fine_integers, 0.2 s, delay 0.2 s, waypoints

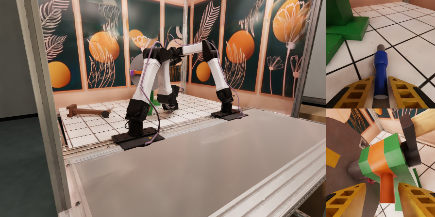R 482 -105 261, 28 86 -42, 73 -47 -49, 44. L 276 -69 23, 79 -47 -39, -51 -86 1, 16. Camera -667 608 328, 80 -54 -26, -55 -83 0
48208,-10543,26067,-19812,-7078,-8162,4421,27610,-6851,2341,23148,-6183,15237,1632

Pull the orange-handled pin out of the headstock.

48805,-10268,25088,-19989,-6932,-8092,4386,27681,-6814,2372,23159,-6301,15272,144
